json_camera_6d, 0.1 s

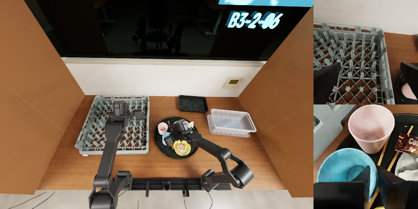R 99 224 868, -47 17 86, 77 -40 50, 6. L -172 48 735, 1 -23 97, 100 -9 -3, 86. Camera 901, 2 -63 -78
{"right": {"position": [0.099, 0.224, 0.868], "rotation": [-0.427, -0.902, -0.055, 0.770, -0.395, 0.500], "gripper": 0.006}, "left": {"position": [-0.172, 0.048, 0.735], "rotation": [-0.091, -0.970, -0.227, 0.996, -0.086, -0.033], "gripper": 0.086}}

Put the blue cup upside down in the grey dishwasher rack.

{"right": {"position": [0.098, 0.215, 0.858], "rotation": [-0.422, -0.905, -0.063, 0.772, -0.395, 0.499], "gripper": 0.000}, "left": {"position": [-0.164, 0.056, 0.731], "rotation": [-0.187, -0.951, -0.248, 0.981, -0.169, -0.090], "gripper": 0.086}}
